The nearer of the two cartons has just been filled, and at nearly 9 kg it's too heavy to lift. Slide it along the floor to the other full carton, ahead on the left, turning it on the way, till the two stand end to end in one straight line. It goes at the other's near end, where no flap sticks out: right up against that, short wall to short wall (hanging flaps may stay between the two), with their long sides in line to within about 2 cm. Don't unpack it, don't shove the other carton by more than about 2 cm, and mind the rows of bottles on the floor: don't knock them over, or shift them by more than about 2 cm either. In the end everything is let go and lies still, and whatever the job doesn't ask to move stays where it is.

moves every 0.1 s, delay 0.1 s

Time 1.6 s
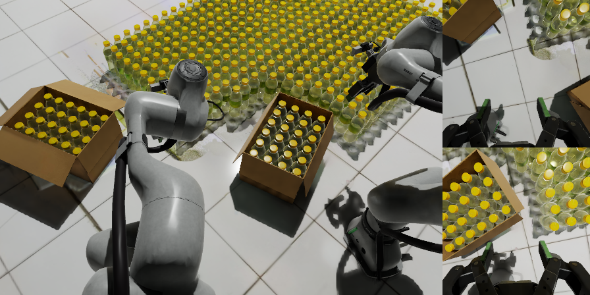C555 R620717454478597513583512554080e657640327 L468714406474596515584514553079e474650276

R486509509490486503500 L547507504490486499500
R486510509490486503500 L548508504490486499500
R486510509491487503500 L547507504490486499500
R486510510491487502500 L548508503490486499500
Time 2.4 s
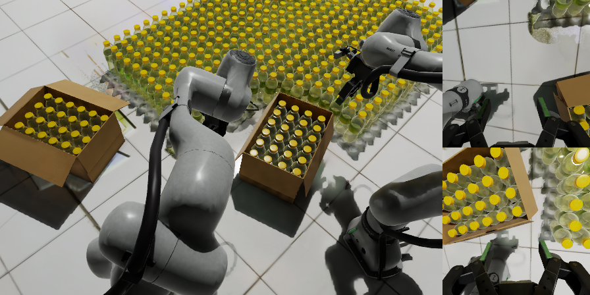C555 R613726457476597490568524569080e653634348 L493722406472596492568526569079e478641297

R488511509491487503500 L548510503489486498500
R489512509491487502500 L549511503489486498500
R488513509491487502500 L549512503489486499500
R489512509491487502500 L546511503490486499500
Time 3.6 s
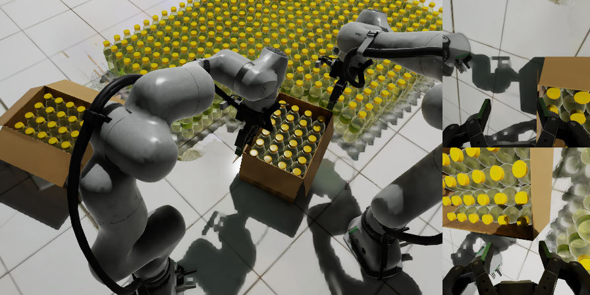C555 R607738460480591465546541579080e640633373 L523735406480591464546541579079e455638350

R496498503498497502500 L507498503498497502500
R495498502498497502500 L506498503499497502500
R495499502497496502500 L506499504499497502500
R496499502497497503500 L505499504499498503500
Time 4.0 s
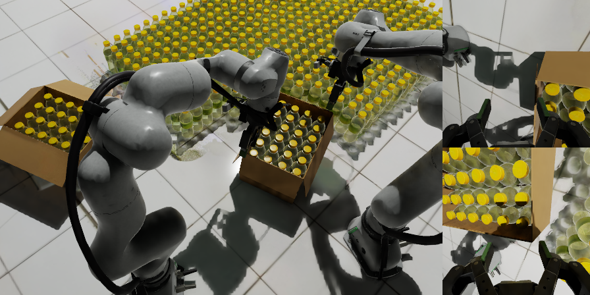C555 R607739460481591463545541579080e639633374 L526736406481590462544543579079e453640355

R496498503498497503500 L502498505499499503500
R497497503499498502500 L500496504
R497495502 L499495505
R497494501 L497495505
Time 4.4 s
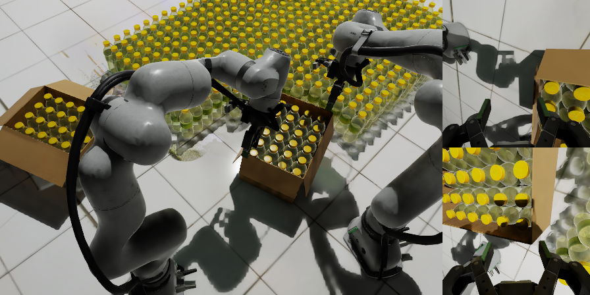C555 R606740460481591462543542579080e638634376 L527737406481590460544544578079e453641358

R497494501 L497495505
R498495501 L497495504
R498495500 L497495504502500503500
R498495500 L497495504502500503500
R498495500 L497495504502500503500
R498495500 L496495505
R498495500 L496495505
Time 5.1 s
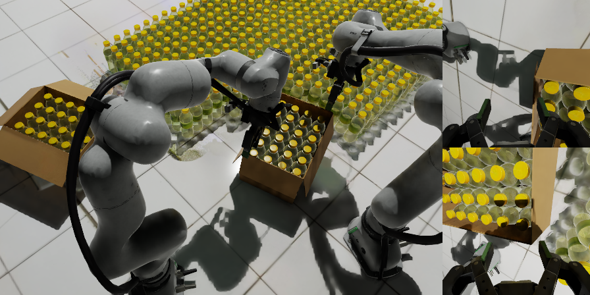C555 R606739460481591462543543580080e638634376 L527737406481590460543544579079e453641359

R498496501 L497495504
R498497501 L497495503
R499498501 L497496503
L498497502
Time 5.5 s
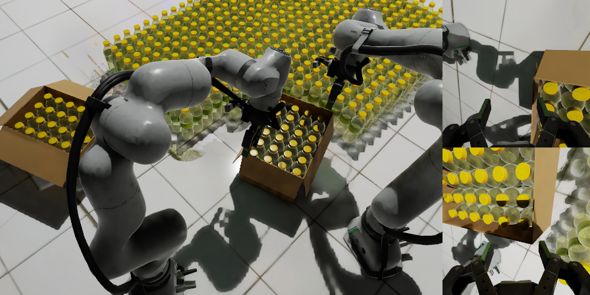C555 R606738460480590462542543580080e638634376 L527736406480590461543544579079e453641359

L498497502
L498498502
L497498502
L497498502
L497498502
L498498502
L498498502
L498498502
L498498501
L498498501
L498498501
L499498501
L499498501
L499499501
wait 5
R499507499 L500503498
R499513499 L500507495
R499525498 L500517494
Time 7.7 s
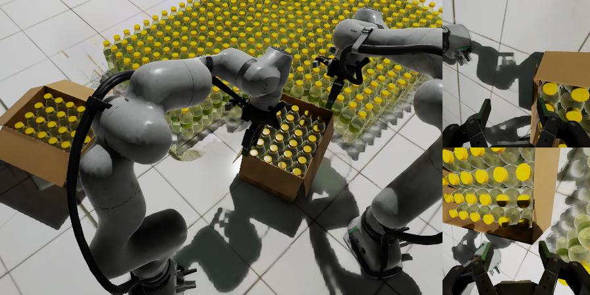C555 R606739461480590461542544580080e637634377 L527736407479590461542544579079e453641359

R499533499 L500524494
R499532500 L501525496
R499530500 L503526498
R499527501 L505525499
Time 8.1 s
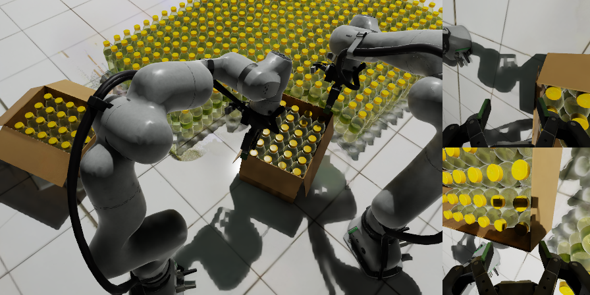C555 R605746460480589459542545579080e635635379 L525740405477589461542545579079e453642359

R499524501 L505524499500499497500
R499518501 L506520499500499497500
R499515500 L506518500500499497500
R499514500 L506516500501499497500
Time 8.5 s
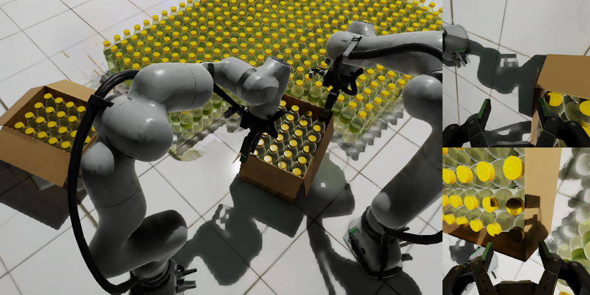C555 R605751460480589459542545579080e634635382 L525744405477589460541546579079e453642361

R499511500 L506514500501499497500e500501502
R498510498 L503513499
R497508495 L501512499
R496507495 L501511498
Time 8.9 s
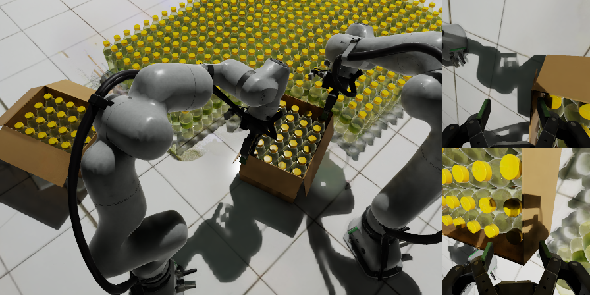C555 R605753460480589459542545579080e634636382 L525746405478589460541546579079e453643362

R496507495 L499511499
R496507495 L498511500
R497506496 L498510500
R498505497 L499508500
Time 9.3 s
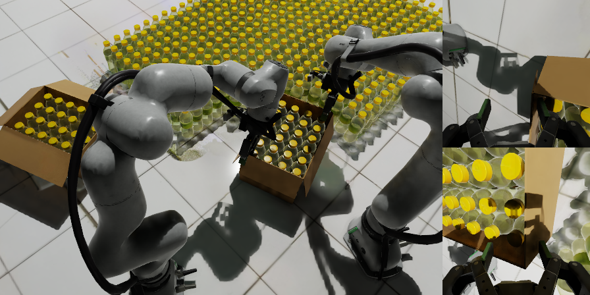C555 R605754459481589459542545579080e633636382 L525747405478589460541546579079e453643362

R498504497 L500507500501501497500
R498504498503501501500 L501507500501501497500
R498502497 L501507500501501497500
R498501497 L501507500501501497500
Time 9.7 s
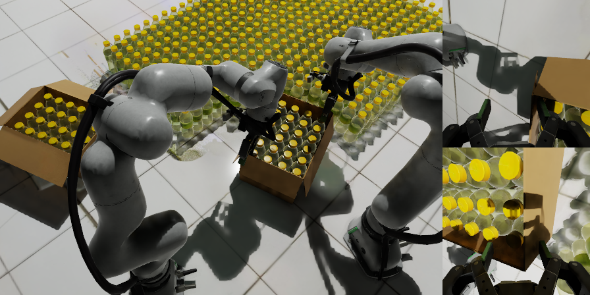C555 R605755459480589460542545579080e633636382 L524747405478589460541546579079e453643362

R498500498 L501507500501501497500
R498500498 L501507500501501497500
R498500498 L500505500
R498500498 L500503499
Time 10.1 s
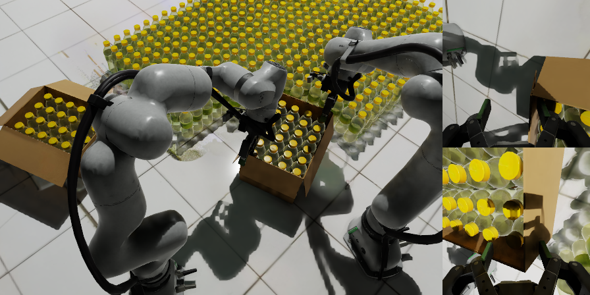C555 R605755459480589460542545579080e633636382 L525749405479589460542545579079e453643362

R498500497
R499499497
R500499497 L501498499
R500499498 L501498499
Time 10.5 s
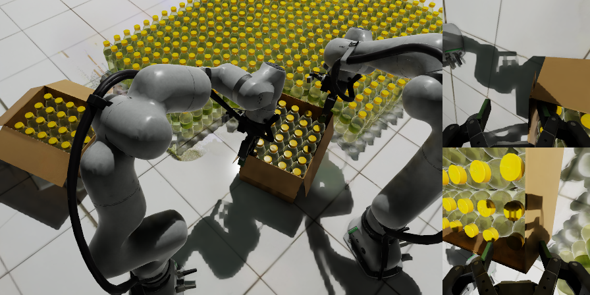C555 R604755459480590461542544579080e634635381 L524750405479589460542545579079e452643362

L501498499
L501498498
L501498498
L500498498
L500498498
L501498498
L501498499
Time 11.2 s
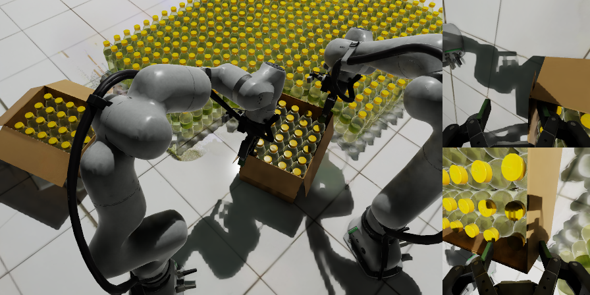C555 R604755458480590461542544580080e634635381 L524750405479590460542545579079e452643362

L501498499
L501498498
L501498498
L501498498
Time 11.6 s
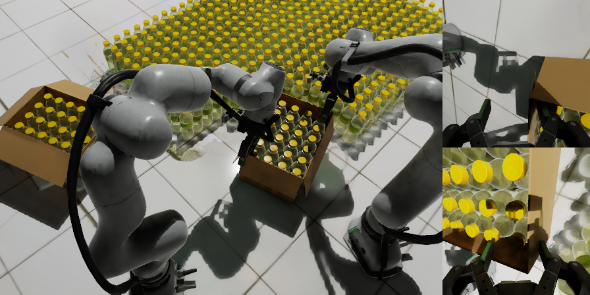C555 R604755458479590462542544580080e635635380 L524750406479590461542544579079e452643361

R500501496 L495499499
R498501491 L490500500
R495502486499499499500 L486500502501499500500
R493502481 L485500504
R491502475 L484499505500498500500
R488502469498498499500 L479499507
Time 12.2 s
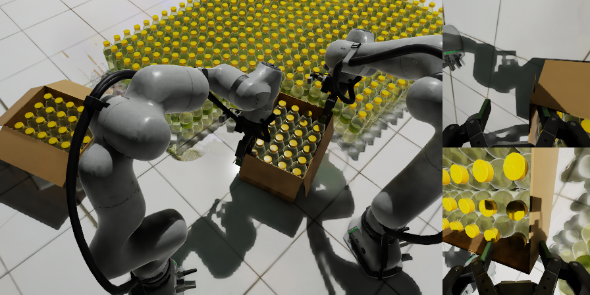C555 R604755458479591464542542581080e635635379 L522750406481590461543544579079e451642360

R486502463497498499500 L474499509500497502500
R483502458495498499500 L469499512501498503500
R481501453494499499500 L465500514502498504500
R478501449492499499500 L460500517502499505500
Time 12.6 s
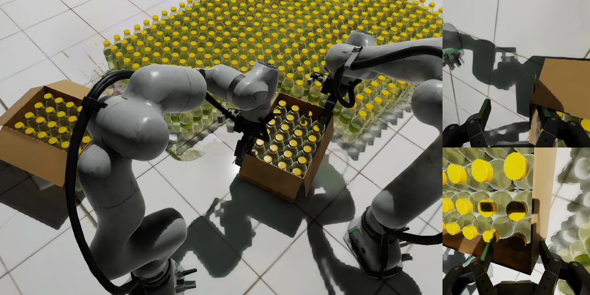C555 R604756457479593468542538582080e637634376 L522750406484590459545544578079e450642360

R478500449491499500500 L459500517502499506500
R478500450490499500500 L460500517502499506500
R479500451490499500500 L461501517503500506500e503494488
R479501453490500500500 L462501516503500506500e503494489
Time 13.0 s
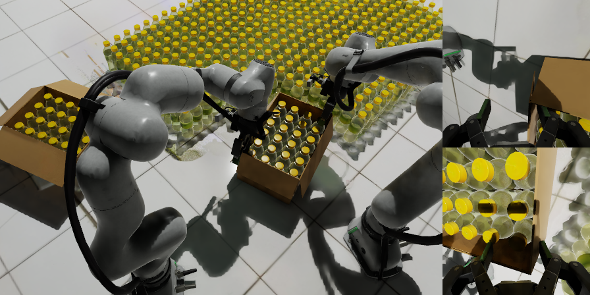C555 R602756455479593469544537582080e638633374 L520750407484590459546543578079e450641359

R479501454490500501500 L463501516503500507500
R479500454490500501500 L463501516502500507500
R479500455490500501500 L463501517502500507500
R478500454490500501500 L462501518502500507500
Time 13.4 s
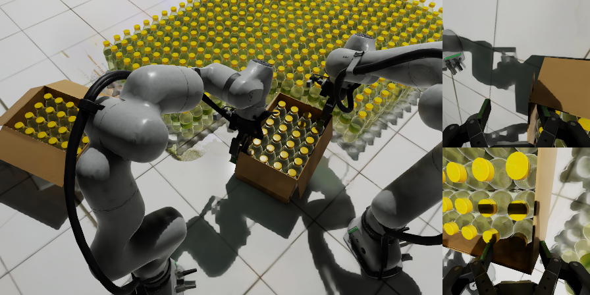C555 R602756455479593470546536581080e639633373 L519750408484590460548543577079e450641358

R477500454489500501500 L461501519503501507500
R477500453489500501500 L459501520503501507500
R476500453489500501500 L458501521503501507500
R476500452489500501500 L458501521503500508500
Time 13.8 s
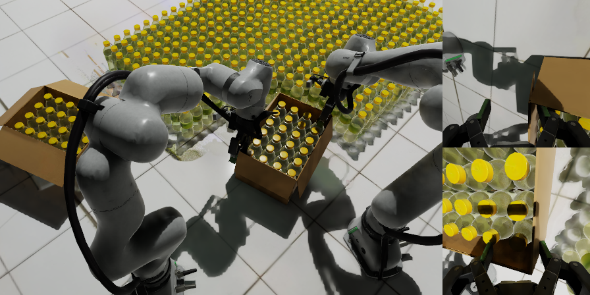C555 R602756454479593471547536581080e639633372 L518750408484590460550543575079e450641358

R475500452489500502500 L457501522503500508500
R475500453489500502500 L457501522503501508500
R475500454489501502500 L457501522503501508500
R475500454489501502500 L457500522503501508500
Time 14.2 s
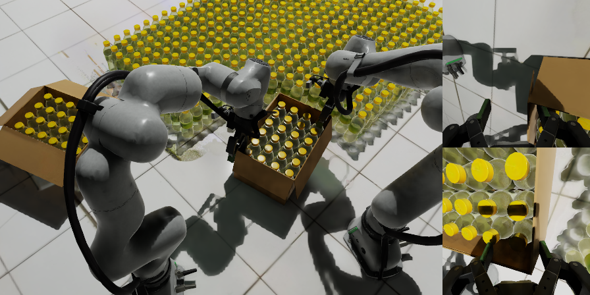C555 R601756453478593471549536579080e640633371 L516750409483590460552542574079e449641358

R475500454490501502500 L458500522503501508500
R475500455490501502500 L458500522503501508500
R474500455490501502500 L457500523503501508500
R474500455490500502500 L457499523503501508500
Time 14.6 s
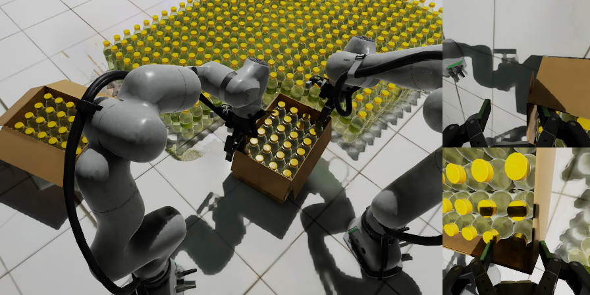C555 R600755452478593472551536578080e640633370 L515750410482590461553542574079e449641358

R474500456490500502500 L458499523503501508500
R474500456490500502500 L458499523503501509500
R474500457490501502500 L458499523503500508500
R474500457490501502500 L458499523503500508500e502498496
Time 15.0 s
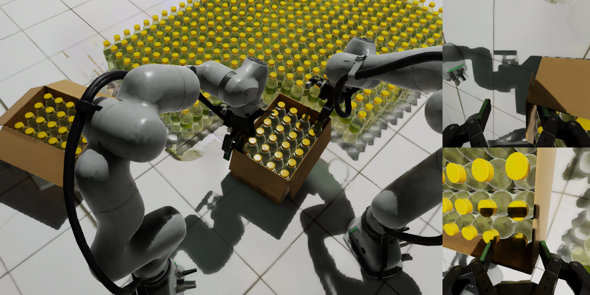C555 R599755451477593472552536577080e641633369 L513750412481590462555542572079e449641358

R474500457490501502500 L458498523503500508500
R474500457490501502500 L458498524503501508500
R473500458490500502500 L458498524503501508500
R474500459490500502500 L459498524503500508500
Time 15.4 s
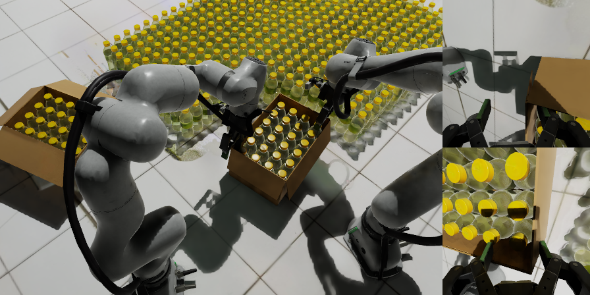C555 R598755450476593472554536576080e641633368 L512750413481591462556542571079e449641358

R473500459490500502500 L459498524503500508500
R473500459490501502500 L459498524503500509500
R472500459490501503500 L458498525503501509500
R472500458491501503500 L457498526503501509500
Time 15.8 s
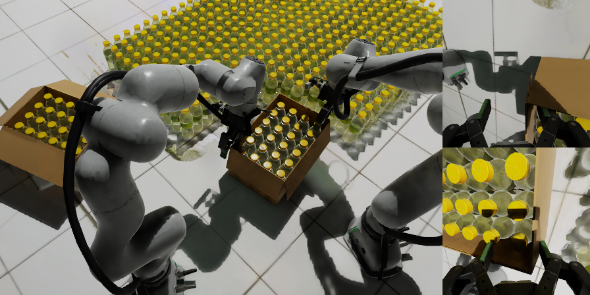C555 R598755450476593472555537575080e641632368 L511750413480590462558542570079e449641358

R472500458491501503500 L457497527503501508500
R472500459491501502500 L457497526503500508500
R472500460491500502500 L458497526503500508500
R472500460491500502500 L459497526503500508500
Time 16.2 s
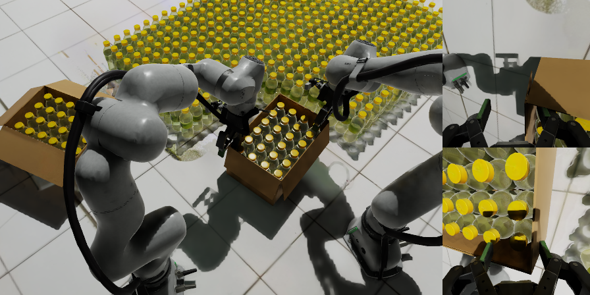C555 R597755448474593473557537573080e642632367 L509750415479591463559542569079e449641358

R472500461491500502500 L459497526503500508500
R472500461491501502500 L459497526503500508500
R472500461491501502500 L459497526503501507500
R472500462491501502500 L460497526503501507500
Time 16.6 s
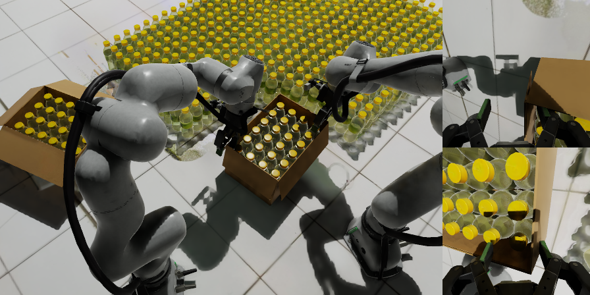C555 R596755447474593473559537572080e642632366 L507750416478591464561542568079e449641358

R472500462491500502500 L460497526503500507500
R472500462491500502500 L460497527503500507500
R471500462491500502500 L460497527503500507500
R471500462492501503500 L459497528503500507500
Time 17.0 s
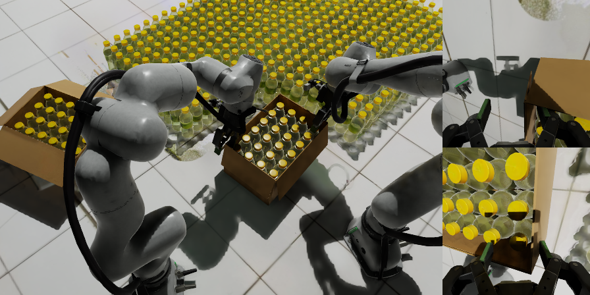C555 R595755447473593473560538571080e642632365 L506750417477591465562542566079e449641358

R471500462492501503500 L459497528503500507500
R471500463492501502500 L460497528503500507500
R471500463492500502500 L460497528502500507500
R471500464492500502500 L461497528502500507500
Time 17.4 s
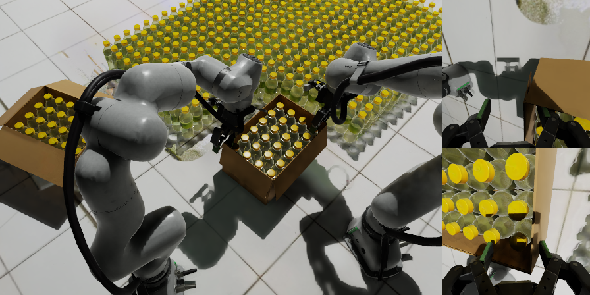C555 R594755446472593474562538569080e643632364 L504750419475591466564542565079e449641358

R477500471492500502500 L467497522502499506500
R481500477492499502500 L473497517502498506500e500501502
R485500481492499502500 L477497514502498506500
R487500484492499502500 L480497512502498506500
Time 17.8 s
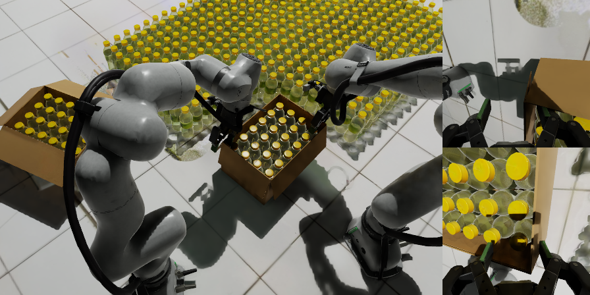C555 R594755446472592474562538569080e643632364 L503750419475591466564542564079e449641358

R489500487492499502500 L482497510502498506500
R491500489492499502500 L484497509502498506500
R493500491492498502500 L486497507502498506500
R495500494492498501500 L488497505502498506500
R497500496493498501500 L490497504502498506500
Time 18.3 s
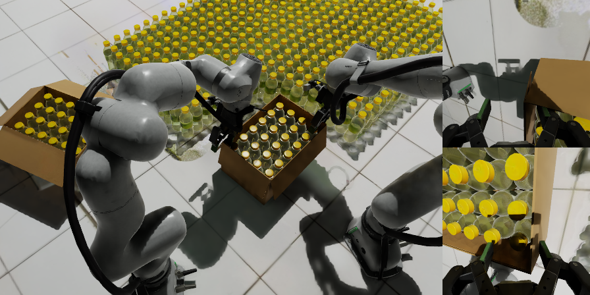C555 R594755446471592473562539568080e643632365 L503750419474591466564542564079e449641358

R497500496493498501500 L490497504502498506500
R497501496494498501500 L490497504502498505500
R497501496494497501500 L490497504501498505500
R497501496494497501500 L490497504501498505500
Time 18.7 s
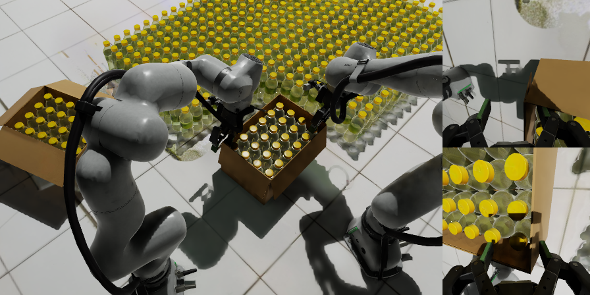C555 R594755446471592472562540567080e642632365 L503750419474591467564542565079e449641358

R497501496495498501500 L490497504501498505500
R497501496495498501500 L490497504501498505500
R497501496495498501500 L490497504501498505500
R497501496495498501500 L490497504501498504500
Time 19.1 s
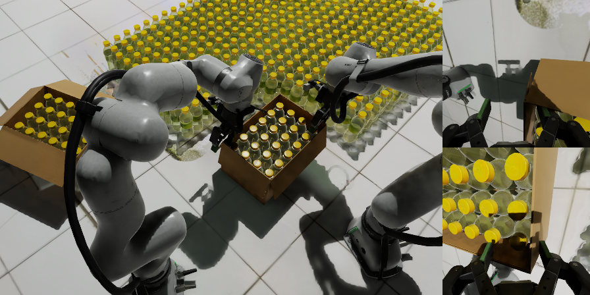C555 R594755446471592472562540567080e642632365 L503750419473590467563542565079e449641358

R497501496495498501500 L490497504501498504500
R497501496495498501500 L490497504501499503500
R497501496495498501500 L490497504
R497501496495498501500 L490497504
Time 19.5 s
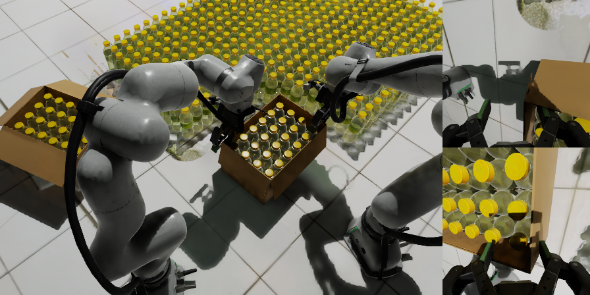C555 R594755446471591471562541567080e642632366 L503750419472590467562543566079e450641358

R496501496496498501500 L490497504
R496502496 L490497504
R496502497 L490497504
R496502497 L490497504
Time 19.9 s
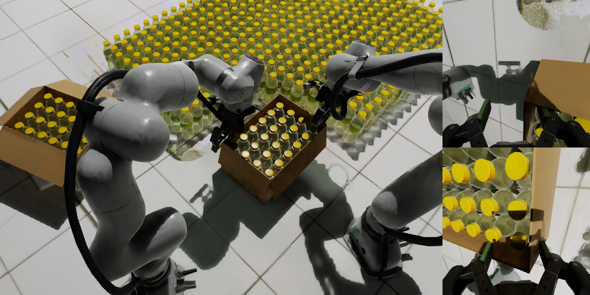C555 R594755446470590468561544566080e641632367 L503750419472590467562543566079e450641358

R496502497 L490497504
R496502497 L490497504
R496502497 L490497504
R498502498 L496496495
R500502500 L502495485
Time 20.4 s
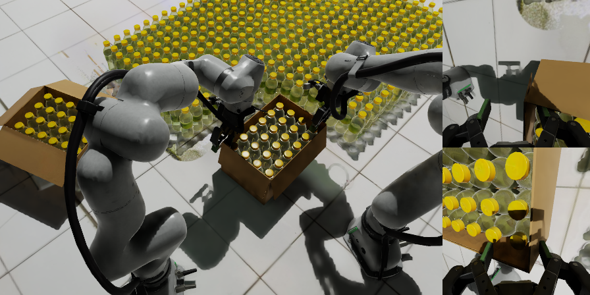C555 R594754446470590468561544566080e641632368 L503750419472590467562543566079e450641357

R500502500500500500500 L510495478
R500502500 L519495471
R500502500 L528497466499501500500
R500502500500501500500 L534498463
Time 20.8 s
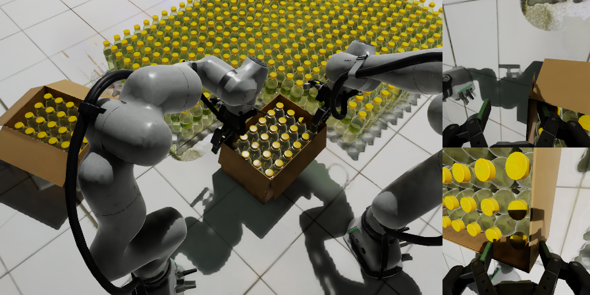C555 R594754446470590467560544566080e641632368 L506749414468590470561544566079e453639355

R500502500 L537499462498500498500
R500502500 L537500463497500497500
R500502500 L537500464497499497500
R500502500 L537501464497499497500e512497490
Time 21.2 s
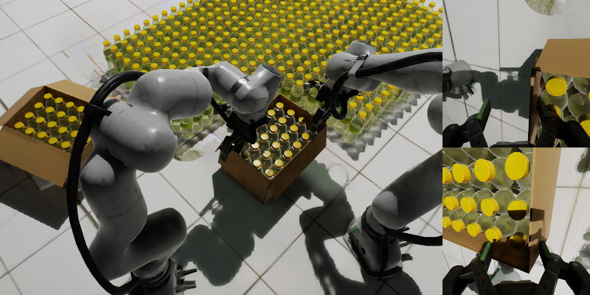C555 R594755446470590467561544566080e641632368 L514749407467590470561544566079e456638352

R500502500 L538500464497499496500e512497491
R500502500 L537500464498499497500
R500502500 L536500465498499497500
R500502500 L536501466498499497500
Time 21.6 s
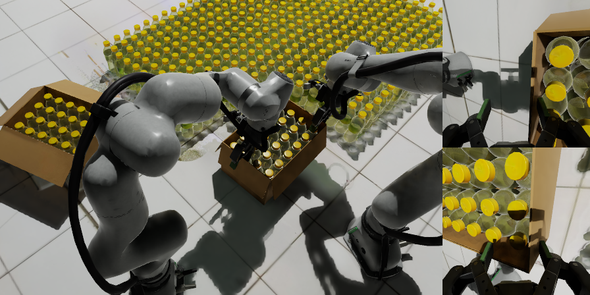C555 R594755446470590467561544566080e641632368 L521749400467589470561545566079e458638351

R500502500 L533501469498499496500
L530501472498498496500
L523507477497498496500
L517513482497498495500
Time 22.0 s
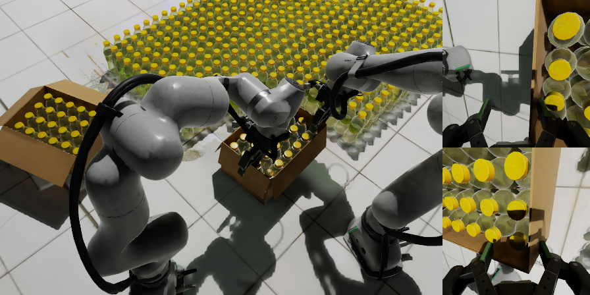C555 R594755446470590467561544566080e641632368 L526749394466589470560545566079e460638350

R496501495 L509514480497499495500
R492500489 L504513477497499495500
R488501484 L499510474497498495500
R484501478 L493507471497499496500e518488449
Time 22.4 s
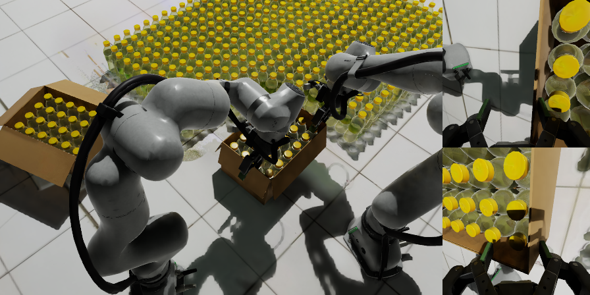C555 R594755446470590468561544566080e641632368 L526751392468590470560544567080e461637348

R481500474 L489508468497500497500
R479500470 L485508465497501499500
R476500465 L480508462496502501500
R473500460498500499500 L476508459495503503500
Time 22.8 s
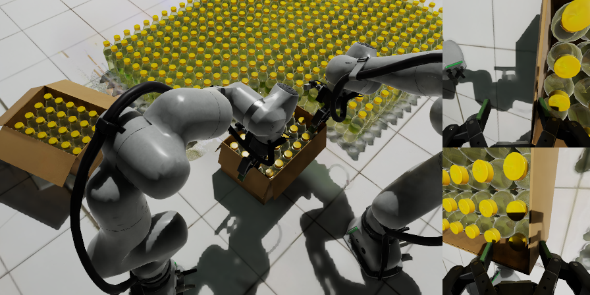C555 R593755445469590470562543566080e642632366 L525752392474592472562538568080e465635337

R473499460 L476508460494503504500
R475498462497500500500 L477508462493503504500
R477498464497500500500 L479509465493502504500
R479497466497501501500 L480509467492502503500
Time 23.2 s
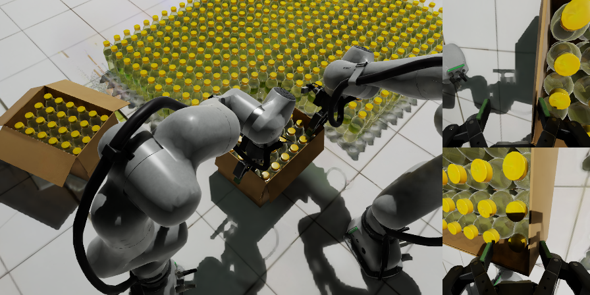C555 R591756441470591471563542565080e643632364 L522751389472593475563538568080e469634326

R479497467497501501500 L481509468492502503500
R479496467497501501500 L480509468491502503500
R479496467496501501500 L480510468492502503500
R479496466496502501500 L479510468492502503500e509503477
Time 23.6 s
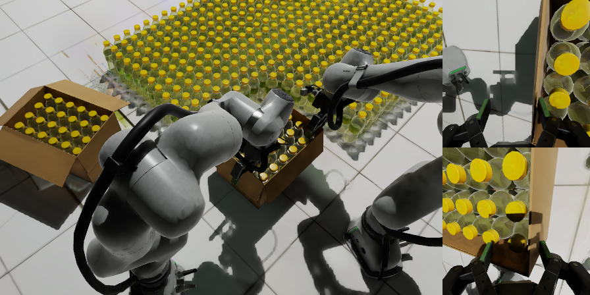C555 R589756440470591472564541565080e644632363 L520751388472593475565537566080e471634322

R478496466496502501500 L478510468492502503500
R478496466496502501500 L478510468492502503500
R478495466496501501500 L477510469492502504500
R478495466496501501500 L477511469492502504500
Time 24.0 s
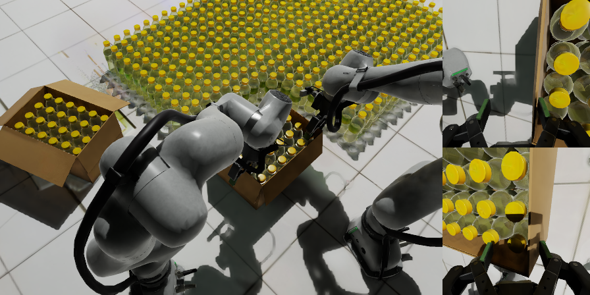C555 R588756438469591472566541563080e645632361 L518751387471593476566537565080e472635318

R478495466497501501500 L477511469492502504500
R478495466497502502500 L476511469491502503500
R477495466497502502500 L476511469491502503500
R477495466496502502500 L475511469491502503500
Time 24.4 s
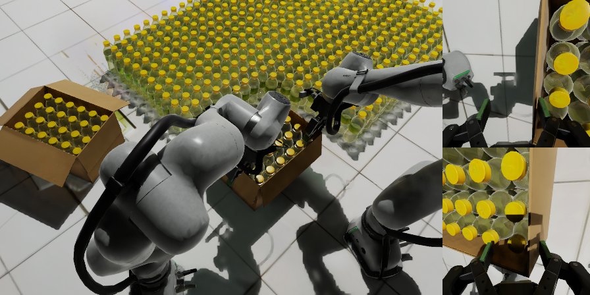C555 R587756436469591473567541562080e645632360 L516750387471593477568537564080e473635314

R477495466496501501500 L475512469492502504500
R477494466496501501500 L475512470492502504500
R477494467497502501500 L475512470492502504500
R476494467497502501500 L475512470492502503500
